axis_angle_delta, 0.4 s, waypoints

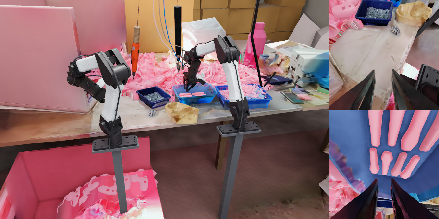R 397 -147 65, 7 26 -96, -99 -13 -11, 28. L 193 326 142, 31 -56 -77, -87 -49 1, 36. Camera -950 274 727, 85 -18 -50, -20 -98 0

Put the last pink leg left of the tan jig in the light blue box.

right position: -7.2 -7.3 5.9; rotation: -0.40 -0.01 0.91 34.0; gripper: 2.8
left position: 0.0 0.0 0.0; gripper: 3.6
